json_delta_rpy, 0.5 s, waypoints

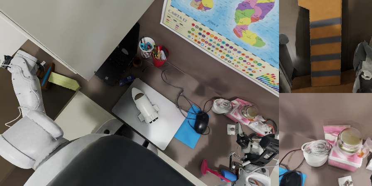R 457 -346 257, 93 26 -26, 28 -96 2, 120. L 80 702 27, -11 43 -90, 97 24 0, 75. Camera 202 30 856, 16 12 -98, 59 -81 0

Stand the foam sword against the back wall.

{"left": {"position": {"x": 2.0, "y": -1.6, "z": -12.7}, "rotation": {"roll": -0.3, "pitch": -0.5, "yaw": 0.3}, "grip": 0.62}}
